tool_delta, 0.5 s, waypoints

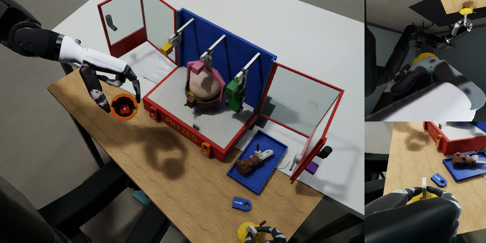R 166 747 174, -49 47 73, 82 -2 57, 6, tips -22 111 162, -22 139 178, -27 98 112, -47 103 114, -63 103 107. L -130 530 386, 33 30 -89, 94 0 35, 55, tips 48 99 159, 49 175 163, 42 111 102, 62 113 95, 78 117 89. Camera 821, 0 84 54, 100 0 0

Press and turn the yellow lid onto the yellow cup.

R672446546527529452494t500499500l500500500 L500500500500500500456t500500500i500500500
